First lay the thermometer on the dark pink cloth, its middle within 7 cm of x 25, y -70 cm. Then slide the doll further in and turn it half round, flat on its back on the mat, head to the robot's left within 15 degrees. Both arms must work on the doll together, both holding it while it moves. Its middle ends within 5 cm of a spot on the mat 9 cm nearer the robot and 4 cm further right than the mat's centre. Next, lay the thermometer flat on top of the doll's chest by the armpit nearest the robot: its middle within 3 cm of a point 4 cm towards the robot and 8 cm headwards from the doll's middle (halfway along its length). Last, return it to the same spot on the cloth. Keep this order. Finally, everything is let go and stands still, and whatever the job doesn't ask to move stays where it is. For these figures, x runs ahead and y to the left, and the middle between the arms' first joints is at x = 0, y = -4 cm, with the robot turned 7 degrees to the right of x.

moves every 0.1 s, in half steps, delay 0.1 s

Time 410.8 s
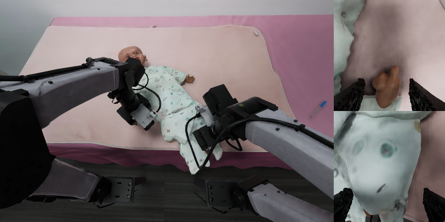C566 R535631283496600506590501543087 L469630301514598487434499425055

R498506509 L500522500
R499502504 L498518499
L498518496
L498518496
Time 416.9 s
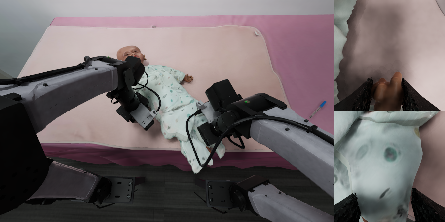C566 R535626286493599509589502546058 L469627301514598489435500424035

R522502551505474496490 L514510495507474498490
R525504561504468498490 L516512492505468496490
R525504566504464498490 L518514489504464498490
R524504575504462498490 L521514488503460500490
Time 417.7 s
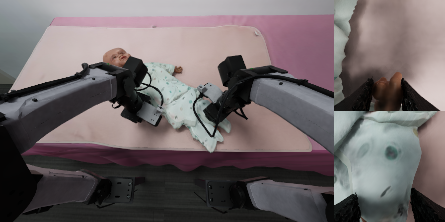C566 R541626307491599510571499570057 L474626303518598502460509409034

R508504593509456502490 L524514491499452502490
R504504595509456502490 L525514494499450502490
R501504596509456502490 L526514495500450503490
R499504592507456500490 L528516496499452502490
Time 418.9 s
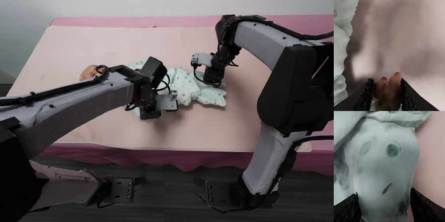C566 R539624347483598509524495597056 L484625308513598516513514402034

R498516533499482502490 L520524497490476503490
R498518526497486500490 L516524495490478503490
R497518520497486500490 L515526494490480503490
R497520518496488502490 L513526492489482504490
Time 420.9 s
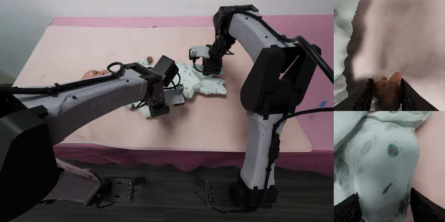C566 R538625358482598509509493599056 L489626311510598520527516405033

R497510488494502501490 L493514480487496500490
R498510489494502501490 L493514480487496500490
R498508489494502501490 L493512480489496502490
R500506487493502502490 L493512480490498500490
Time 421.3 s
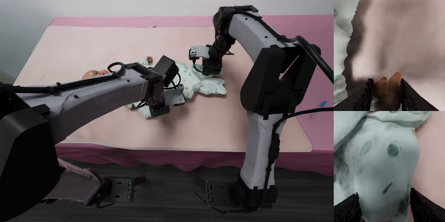C566 R538626358482598509509492599056 L489627311510598519528516405034

R498506486493502502490 L493510480490498500490
R498506486494502501490 L493510480490498500490
R500506487494502501490 L493510480490498500490
R498502489494502501490 L493508480490498500490
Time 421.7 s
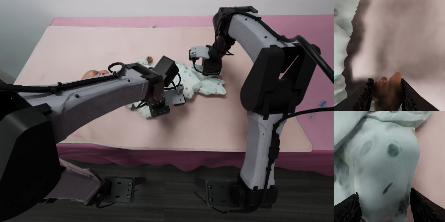C566 R538627358482598509509492599056 L489627311509598519528516405034

R498498489494502501490 L494506481492500501490
R498498489494502501490 L494506481492500501490
R498498489494502501490 L494506481492500501490
R498498489494502501490 L494506481492500501490
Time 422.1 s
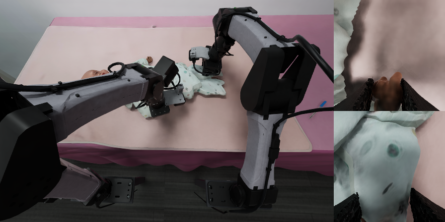C566 R538627358482598509509492599056 L489627311510598518529515405034

R498498489494502501490 L494506481492500501490
R498504489496502502490 L494510481496502502490
R498508489499502502490 L493514482498506503490
R497512490 L493516482502508504490
R498508493503502502490 L495514484504510505490
R498500499506500502490 L500510487506514505490
R500496500509500502490 L501506488506514505490
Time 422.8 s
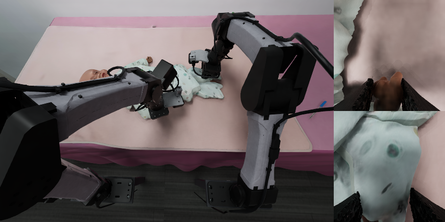C566 R538630357481598508509493599055 L488631311510598519530515406034

R499496502507500500490 L501502488508516506490
R499498502507500500490 L501498488508516506490
R500496503504500501535 L500494490507516508522
R500496503504500501535 L499492492507516508522
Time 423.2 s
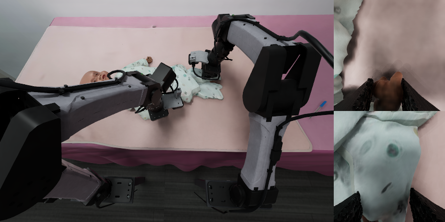C566 R538630356481598509510492599060 L488632310510598519530515406035

R499494504504498501528 L500488493507516508520
R499486522513494500500 L506482519520522507500
R499486524516492499500 L506484522520524507500
R499486524516492499500 L506484522520524507500
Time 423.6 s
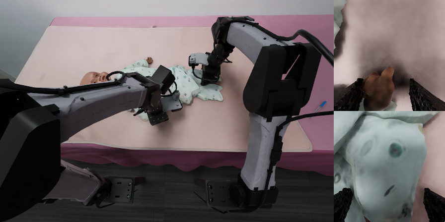C566 R538632354481598506513497599088 L487633306509599514533510406056

R499486524516492499500 L506484525518522506500
R502458524516492499500 L507468528518518503500
R504434521513494500500 L507450528516514502500
R515400514513500500500 L504430525514506498500
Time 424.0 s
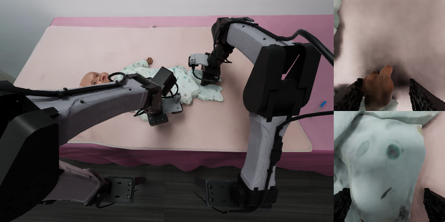C566 R538631354481598507510495599088 L486632305507599515526513404056

R525372504510506500500 L500412527514502498500
R569396474506532499500 L489402529515492494500
R615420453503558500500 L478398533516482492500
R651448441502582501500 L450406530516464489500
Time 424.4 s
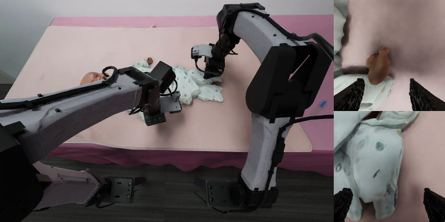C566 R544620352481598510519494598088 L484622302505599514526512404056

R666468451507594500500 L427412528515448486500
R662482466514600498500 L409422525515436486500
R659486474515602496500 L404432518514430485500
R661482478518604493500 L402442512512428487500
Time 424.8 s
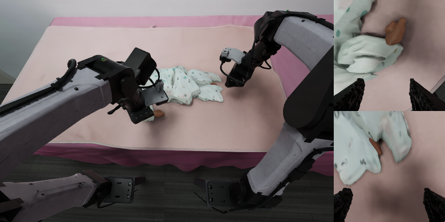C566 R569620340485598513562499578088 L470610302504598519552514416056

R667480480519606492500 L401450506510424487500
R672480473519608492495 L401450506512422487500
R673480472519608492495 L400448508512420487500
R674480470520608490485 L397448508514418488500
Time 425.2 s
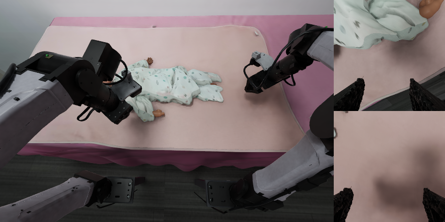C566 R593623333493598520593499536084 L453604298501598519582511443056

R674480467518608489487 L397446508514416488500
R676480464518606489480 L396440512517414490500
R677480463518606489486 L394430518522412491500
R679484461518604489481 L395426524525414494500
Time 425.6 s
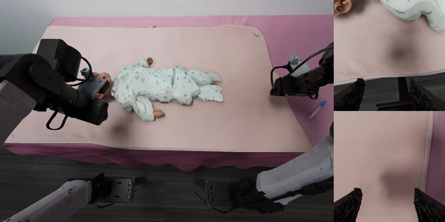C566 R617623325505597525599499485058 L437600292496599516599506484056

R681490461518602489487 L396428522526418495500
R681494468518598489488 L404434521524426498500
R678496468517594488494 L410438523523434500500
R650492477514578488500 L424446528522448501500
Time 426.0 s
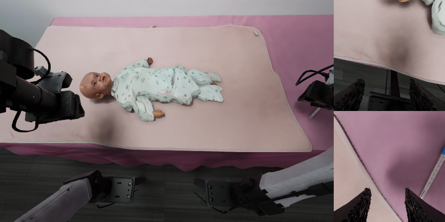C566 R641625316516596524581502441041 L424593290493598517597503525056

R622488484512562487500 L432454531520456503500
R582484494508540486500 L449466535519472504500
R556482502506526485500 L461472539518484506500
R542482507504516485500 L469474542517492508500
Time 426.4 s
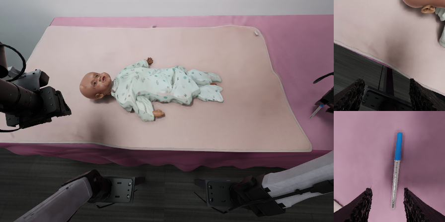C566 R651626313521595523565504424041 L419590288492598516591501541056

R541482508504512485500 L469474542518494509500
R540482507502510484500 L468474543518494509500
R540482507502510484500 L468474543518496509500
R535484506501508486500 L470476540518496509500
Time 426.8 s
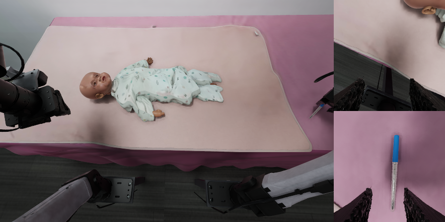C566 R653625313524594523563503422041 L418589289491598517591501542056

R525490504502506491500 L479484532514498508500
R513496502 L485490526511500506500
R506500499 L488494519508500506500
R500502500 L492496514505500504500
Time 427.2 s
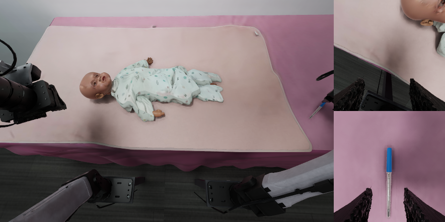C566 R656624314528593523561501421041 L416587293489597522590500543056

L495498506
hold
hold
hold
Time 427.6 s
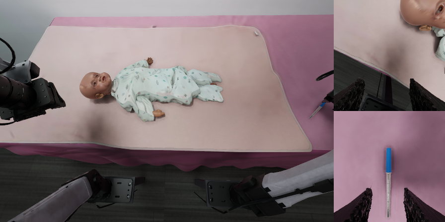C566 R656624314529593523561501421041 L416587294489597523590500543056

hold
R498516499
R498532499
R497550498500500500494
R492568494498500503494
R489568492496500505500
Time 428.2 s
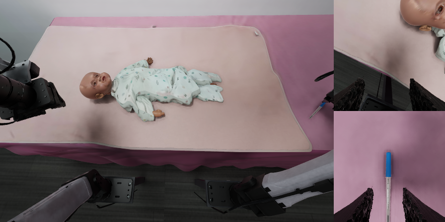C566 R657627315530592524561501421036 L416587294489597523590500543056

R492558494
R492542494
R492534494
R490530493
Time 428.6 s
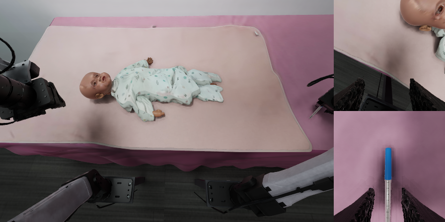C566 R658632315530592524561500421035 L416587294489597523590500543056

R489528492
R487526490
R486524489496500505500
R484524488496500505500
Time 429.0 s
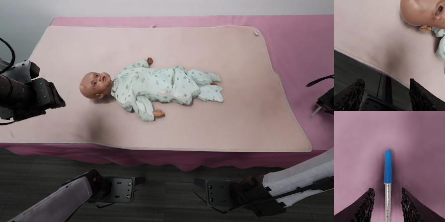C566 R658633315531592524561500421036 L416587294489597523590500543056

R484524488495502506500
R487518490496502505500
R494508495
R494506495
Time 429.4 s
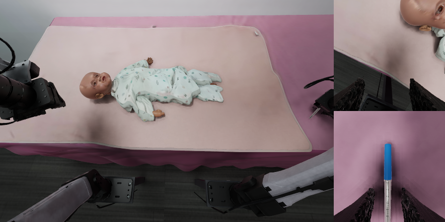C566 R657635314530593523560501420035 L416587294489597523590500543056

R494506495
R494506495
R492506494
R492506494
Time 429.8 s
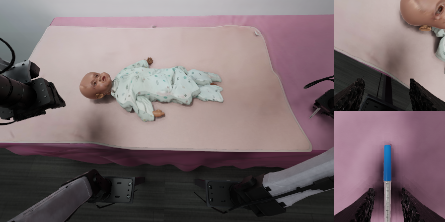C566 R657635314530592523560501420035 L416587294489597523590500543056

R492506494498500503465
R492506494498500503465
R492506494498498503487
R493506492496500505495
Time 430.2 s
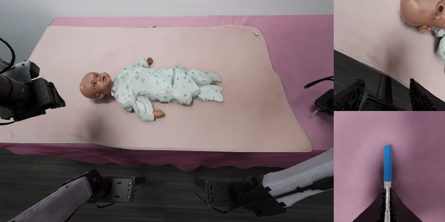C566 R657635315530592524560501420007 L416587294489597523590500543056

R493506492496500505495
R492506494498498503495
R487482490
R484458488
R448436489496496505494
R413414493498492503494
R373404503499488502494
R353398520502484497495
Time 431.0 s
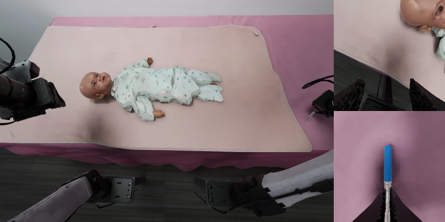C566 R646631312525594521562501422007 L416587294489597523590500543056

R347406528505482494494
R348418524504482495494
R351428516504480495495
R352432515505480496495
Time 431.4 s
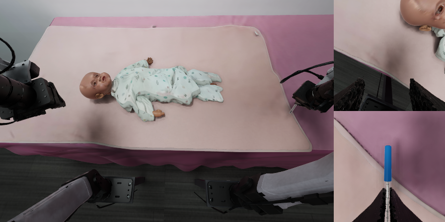C566 R620622317523594524572500431007 L416587294489597523590500543056

R350434513505478496495
R349434515505476496495
R348438514505474496494
R348442509504472498495
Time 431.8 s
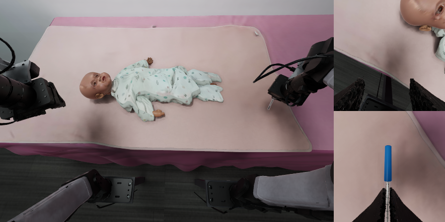C566 R594616321519594529583501444007 L416587294489597523590500543056

R350446508504470498494
R351448506504470498494
R349452505504468498494
R349452505504468498494
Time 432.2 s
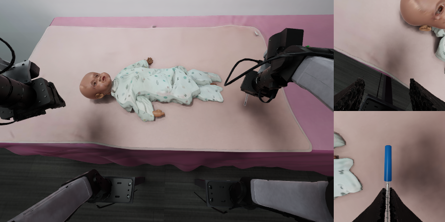C566 R567613323513594532593501462007 L416587294489597523590500543056

R351450509504470498494
R354444516508470499494
R354440526510472500494
R351452526507472500494
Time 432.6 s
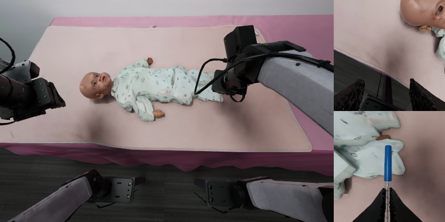C566 R541609324506593535598501482007 L416587294489597523590500543056

R349462525506476499494
R350464523506476499494
R350464523506480499494
R350462523506482499494
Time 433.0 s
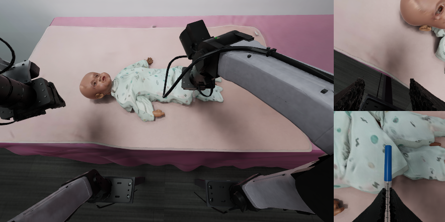C566 R514608328499593536600501500007 L416587294489597523590500543056

R349466522506484499494
R350468521506484499494
R351472519504488501494
R354474519504490501494
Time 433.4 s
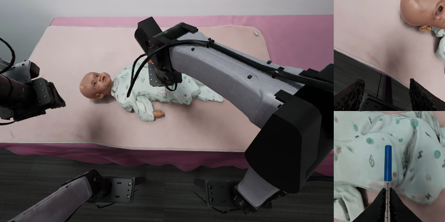C566 R487607332494593537599501511007 L416587294489597523590500543056

R362478515503492500494
R370482510502494497494
R416498502499496494494
R461516496497500490494
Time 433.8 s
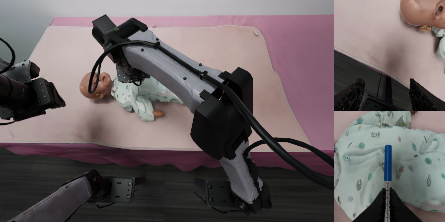C566 R461608336489591540598505517007 L416587294489597523590500543056

R505526486494502488494
R511520496497502490494
R509510502
R508508503
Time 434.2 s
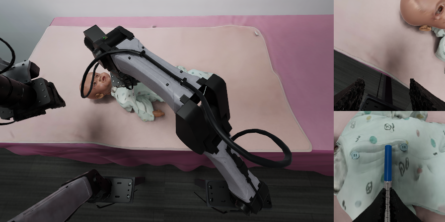C566 R462613334494593535598500517007 L416587294489597523590500543056

R504508505
R500500510
R500496510
R501494506
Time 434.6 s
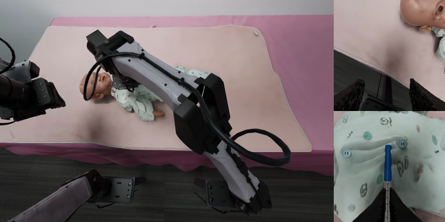C566 R462616334495593536599498517007 L416587294489597523590500543056

R502492501
R502492501
R502492501
R502492501
R500492500
R501492498
R501494498
R500494500
R500494500
R500494500
R500494500
R500494500
R500494500
R500494500
R500494500
R500494500
R500494500
R500494500
R500494500
R500494500
R500494500
R500494500
R500494500
R500494500500500500529
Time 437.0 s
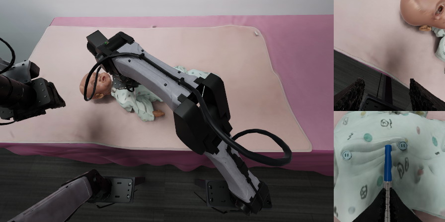C566 R462616334495593536599498517007 L416587294489597523590500543056

R500494500499500502529
R499494502500500503520
R496494502
R494494501
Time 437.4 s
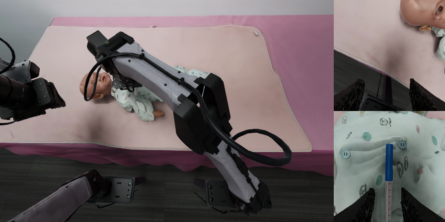C566 R462616334496593536599498517034 L416587294489597523590500543056

R497494500
R497474500
R497452500504500505500
R497438500505500506506
R501442496503500502506
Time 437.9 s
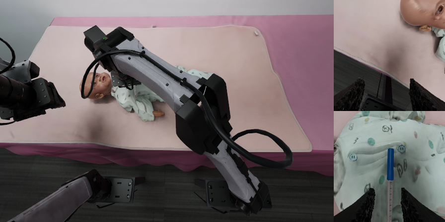C566 R461610335493592539599501517037 L416587294489597523590500543056

R505460494
R506480495
R509512494496500495500
R509520494495500494500
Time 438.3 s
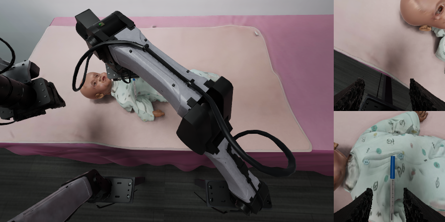C566 R461603335491591540599502517040 L416587294489597523590500543056

R505518496
R505518496
R504516498
R503516500
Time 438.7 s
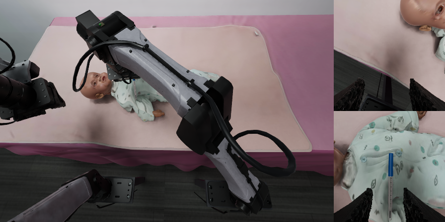C566 R461603334492591540599502517040 L416587294489597523590500543056

R503516500
R501514498
R501514498
R500512500
R502510501
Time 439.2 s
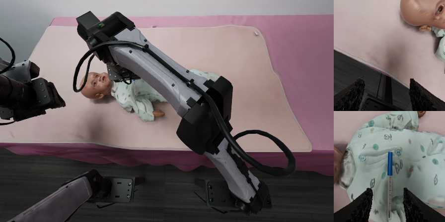C566 R462604334492592539599501517040 L416587294489597523590500543056

R500508503
R499508502
R499506502
R499506502
R499506502
R499506502
R499504502
hold
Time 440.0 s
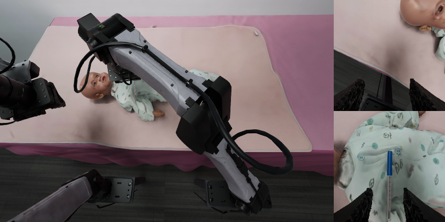C566 R462605334493592538599500517040 L416587294489597523590500543056

hold
R499496502
R499496502
R499496502
R500512497500502500500
R502528494497502498500
R505544494497502498495
R501542498500502500495
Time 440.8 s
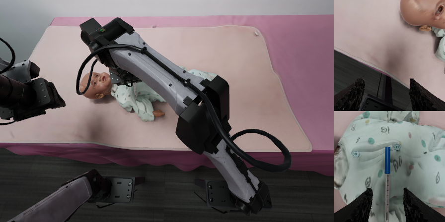C566 R464611332497594535598497517038 L416587294489597523590500543056

R494528505504502505500
R486502512509502512500
R486500512509504512500
R488504509508502509500
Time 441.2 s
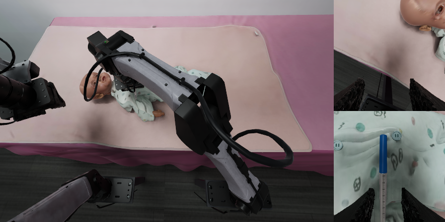C566 R464616332498594534598496517035 L416587294489597523590500543056

R491504508507502508500
R492504507505502506500
R494504505504502505500
R495504504
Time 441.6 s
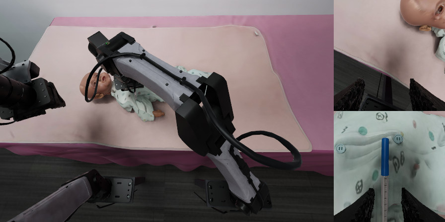C566 R463616333497593535599497517035 L416587294489597523590500543056

R496504502
R498504503
R498504503
R499504502
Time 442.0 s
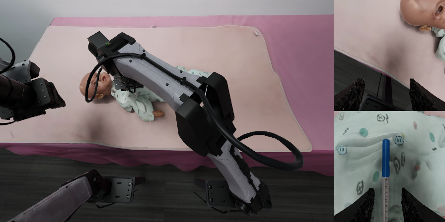C566 R463616333496593536599498517035 L416587294489597523590500543056

hold
R497504500
R500504500500502503465
R500504500500502503465
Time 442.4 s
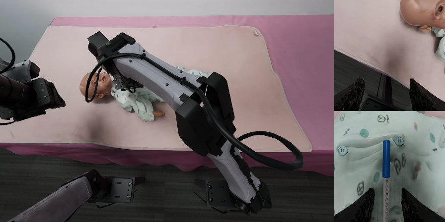C566 R462616334495593537599499517014 L416587294489597523590500543056

R504504498498502499487
R506504492497502498495
R508504493497502498495
R506504495498502496495
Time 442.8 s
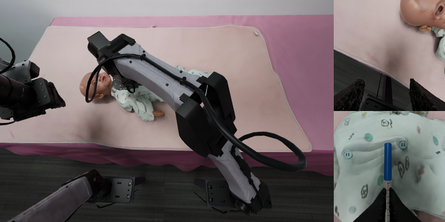C566 R462616334494592538599500516006 L416587294489597523590500543056

R507478490
R509452484
R550438480498502496495
R584426480500504500495
